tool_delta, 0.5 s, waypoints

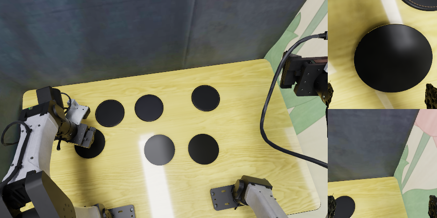R 296 385 250, 7 48 87, 99 -12 -2, 93. L -294 755 164, 0 100 0, 98 0 -21, 93. Camera 824, 0 94 34, 100 0 0

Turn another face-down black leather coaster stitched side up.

R500500500500500500501 L500499528498500502501
